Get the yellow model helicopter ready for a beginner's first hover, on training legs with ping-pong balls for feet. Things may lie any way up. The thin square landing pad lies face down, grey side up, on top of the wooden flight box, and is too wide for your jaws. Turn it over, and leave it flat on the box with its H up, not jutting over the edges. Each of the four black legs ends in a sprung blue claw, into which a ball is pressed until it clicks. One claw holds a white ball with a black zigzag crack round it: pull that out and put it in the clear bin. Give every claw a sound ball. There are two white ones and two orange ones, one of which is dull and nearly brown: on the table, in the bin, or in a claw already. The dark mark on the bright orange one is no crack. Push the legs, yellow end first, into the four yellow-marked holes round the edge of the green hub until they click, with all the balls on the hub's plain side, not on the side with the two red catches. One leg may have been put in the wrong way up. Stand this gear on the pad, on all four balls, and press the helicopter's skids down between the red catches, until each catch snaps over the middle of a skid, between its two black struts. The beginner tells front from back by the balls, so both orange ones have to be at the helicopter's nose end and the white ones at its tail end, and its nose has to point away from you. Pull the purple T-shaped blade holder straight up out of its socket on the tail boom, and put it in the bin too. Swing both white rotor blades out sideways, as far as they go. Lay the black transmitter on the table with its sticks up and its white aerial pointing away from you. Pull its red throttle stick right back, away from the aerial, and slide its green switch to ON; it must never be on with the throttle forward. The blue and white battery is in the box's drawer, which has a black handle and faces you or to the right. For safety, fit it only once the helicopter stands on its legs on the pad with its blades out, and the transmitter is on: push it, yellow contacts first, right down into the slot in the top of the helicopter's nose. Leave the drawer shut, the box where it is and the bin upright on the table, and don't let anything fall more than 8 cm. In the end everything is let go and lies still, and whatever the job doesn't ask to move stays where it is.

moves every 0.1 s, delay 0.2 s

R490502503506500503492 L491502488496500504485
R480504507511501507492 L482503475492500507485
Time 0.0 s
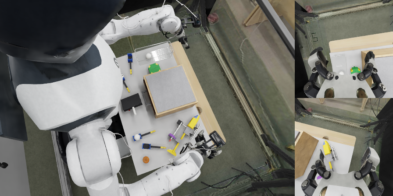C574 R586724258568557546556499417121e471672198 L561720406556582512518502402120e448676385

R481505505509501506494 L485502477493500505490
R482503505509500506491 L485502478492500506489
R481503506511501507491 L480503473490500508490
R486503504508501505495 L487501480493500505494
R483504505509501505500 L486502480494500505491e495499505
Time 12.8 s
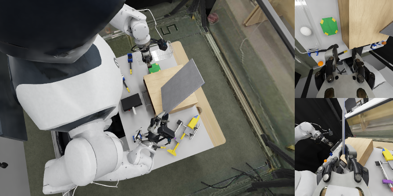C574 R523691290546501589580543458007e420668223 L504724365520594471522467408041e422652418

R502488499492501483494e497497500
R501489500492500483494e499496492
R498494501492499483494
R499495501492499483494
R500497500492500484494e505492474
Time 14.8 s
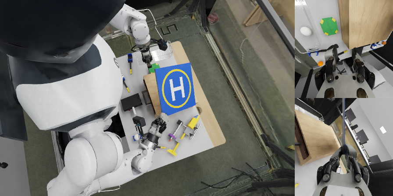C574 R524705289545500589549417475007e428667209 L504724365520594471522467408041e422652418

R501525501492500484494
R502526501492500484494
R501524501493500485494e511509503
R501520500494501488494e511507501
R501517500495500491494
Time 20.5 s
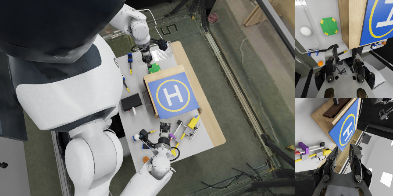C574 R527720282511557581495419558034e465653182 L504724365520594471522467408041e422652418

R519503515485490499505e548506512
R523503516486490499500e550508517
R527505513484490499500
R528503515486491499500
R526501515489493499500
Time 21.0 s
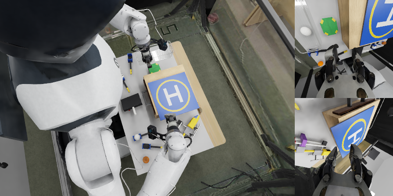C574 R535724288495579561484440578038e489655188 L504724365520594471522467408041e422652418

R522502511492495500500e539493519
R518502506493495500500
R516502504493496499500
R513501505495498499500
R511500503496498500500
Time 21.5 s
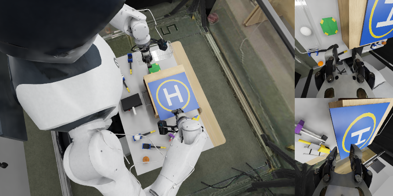C574 R543726293489588547476452585038e505657198 L504724365520594471522467408041e422652418

R509501502496498500500
R510501502497498499500
R509501502497498499500
R508501502497499500500e516489507
R505500502e511490504
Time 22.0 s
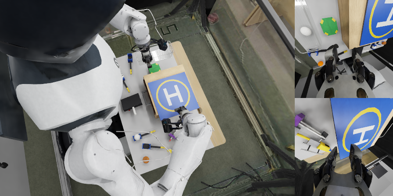C574 R547727294488591540473458586038e512655202 L504724365520594471522467408041e422652418

R505499499
R503500498
R502500498
R502500499
hold
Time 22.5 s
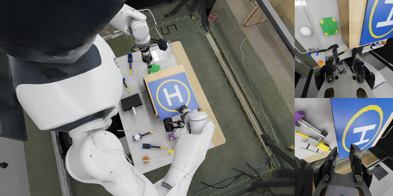C574 R548727295487591539473459587038e515653204 L504724365520594471522467408041e422652418

hold
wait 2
R499510500
R498521499
R496520501
R496513504e508494505
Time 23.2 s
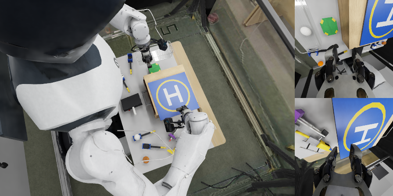C574 R549730294488591539473459587038e515653204 L504724365520594471522467408041e422652418

R495505512e512491508
R496501514
R497499512
R496500512
R496500512e510492508
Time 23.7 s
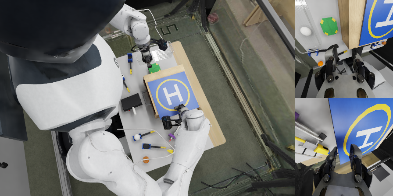C574 R547734299487591539473459587038e518652207 L504724365520594471522467408041e422652418

R495499513e512490509
R499499506
R499499506
R497500507
R497500509e508493507
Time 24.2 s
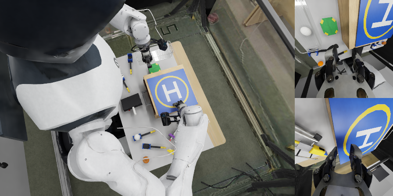C574 R545734303488591539473459587038e521650210 L504724365520594471522467408041e422652418

R496500509e509492507
R499499507
R499499505
R499500503
R499500502
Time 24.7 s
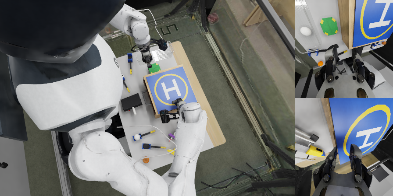C574 R544734306487591539473459587038e523648212 L504724365520594471522467408041e422652418

hold
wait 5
R502483492
R504466485
R501475475497500501500
R492493469495501503500
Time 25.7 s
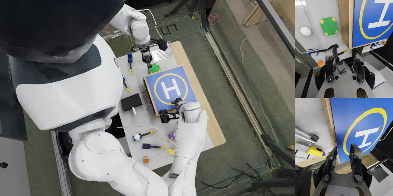C574 R544728304487591539473459587038e523646210 L504724365520594471522467408041e422652418

R488502470495501503500
R487507471495501504500e495489486
R485512470494501505500e495490488
R485513468494502504500
R490507480497501503500
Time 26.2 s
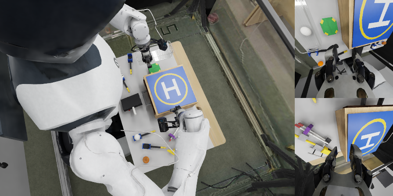C574 R539728289481593531477465591038e520641202 L504724365520594471522467408041e422652418

R489509480496501504507
R487512474495501504507
R484515467494502505500
R489509479496501503500
R489508480496501503500
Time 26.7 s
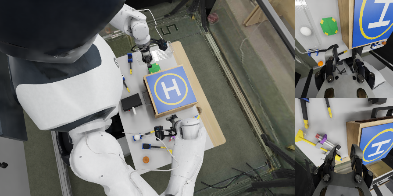C574 R532734276475594523482472594045e517639197 L504724365520594471522467408041e422652418

R485511474495501504500
R482515467494501505500e495493492
R489509480496501504500e499494496
R492507480496501503500
R488510474495501504500
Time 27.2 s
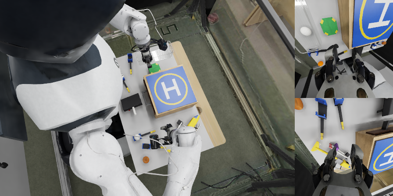C574 R526739266469594517484478596045e514638194 L504724365520594471522467408041e422652418

R483514467494502505500
R490509479496501503500
R490509479496501503500
R487512474495501504500
R483515466494502505500
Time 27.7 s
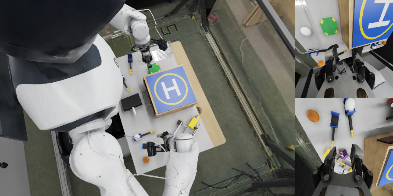C574 R520743255464593511487483598045e512637192 L504724365520594471522467408041e422652418

R489509479496501503500
R489508479496501504506
R486511474495501505506
R484513469494502505500
R489509478496501503500
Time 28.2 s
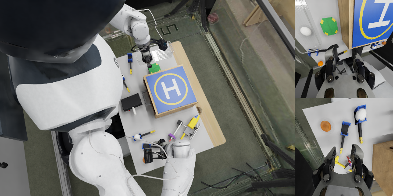C574 R513749242457590504490491599050e511637190 L504724365520594471522467408041e422652418

R492507482496501502500
R492507483497501502500e502497501
R492506483497501503500e503497501
R496504486497500502500
R496504491
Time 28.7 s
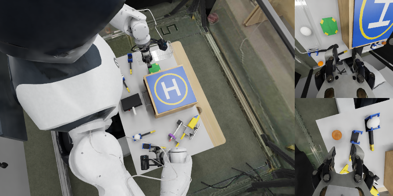C574 R508753233453588499492497600050e510637190 L504724365520594471522467408041e422652418

R496504492498500501500
R496503492
R496503492499501501500
R496503492499501501500
R496503491498501501500
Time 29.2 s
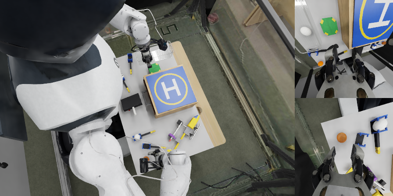C574 R507755230451587498492499600050e510637190 L504724365520594471522467408041e422652418

R498502495
R499501497
hold
hold
hold
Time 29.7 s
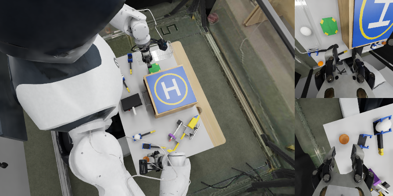C574 R506755228450587497493500600050e510637190 L504724365520594471522467408041e422652418

R494509499
R490516500
R490513500
R492511500
R494511500
R493510500
R496506500
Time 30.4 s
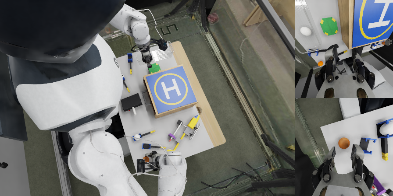C574 R502762228450587496493500600050e510640192 L504724365520594471522467408041e422652418

R497505500
R497506500
R496507500
R496506500
R496506500
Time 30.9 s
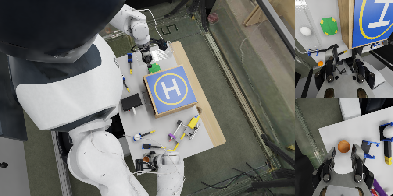C574 R500765227450587496493500600050e511642193 L504724365520594471522467408041e422652418

R497505500
R498503500500499501460
R499501500500499501460
R500500500500500500461
R501500500500500500461
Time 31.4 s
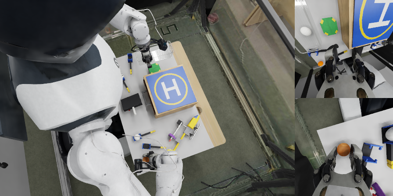C574 R499767227450586496493500600039e511643193 L504724365520594471522467408041e422652418

R501500500500500500461
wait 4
R500485501 L502504502499493499500
R500470501 L503508504498486498500
R501473500 L500508502497488499500
R501478512501503499490 L500508500497489499508
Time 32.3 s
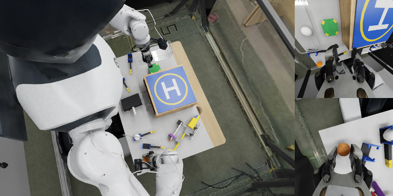C574 R499761227449586496493501600039e510641192 L505726366525593473530466411041e420653417

R500477523500505500490 L503508502497486499508
R501481522501504500490 L501507501497489500505
R502486525502504500490 L501507503498490499500
R500489530501506500490 L502508504498488499500
R501489535501506500490 L500509502497488500500
